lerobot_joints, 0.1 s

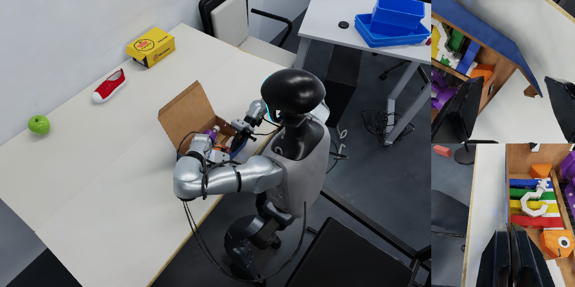R joints -45 -64 56 -26 45 20 33, 198 -13 64, -2 84 -55, 100 -1 -4, 3. L joints -97 74 -98 -33 -1 11 -63, 215 134 72, -1 0 -100, -56 83 0, 59. Camera -145 516 958, 37 -46 -81, -78 -63 0
{"right_j1.pos": -44.9, "right_j2.pos": -63.7, "right_j3.pos": 55.6, "right_j4.pos": -26.5, "right_j5.pos": 44.6, "right_j6.pos": 19.6, "right_j7.pos": 32.5, "right_grip.pos": 3, "left_j1.pos": -97.1, "left_j2.pos": 74.5, "left_j3.pos": -97.7, "left_j4.pos": -32.5, "left_j5.pos": -0.8, "left_j6.pos": 10.7, "left_j7.pos": -63.2, "left_grip.pos": 74}

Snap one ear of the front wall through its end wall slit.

{"right_j1.pos": -45.1, "right_j2.pos": -63.9, "right_j3.pos": 55.8, "right_j4.pos": -26.9, "right_j5.pos": 44.8, "right_j6.pos": 20.8, "right_j7.pos": 32.0, "right_grip.pos": 0, "left_j1.pos": -95.7, "left_j2.pos": 73.7, "left_j3.pos": -98.7, "left_j4.pos": -31.7, "left_j5.pos": 0.8, "left_j6.pos": 10.8, "left_j7.pos": -62.0, "left_grip.pos": 74}
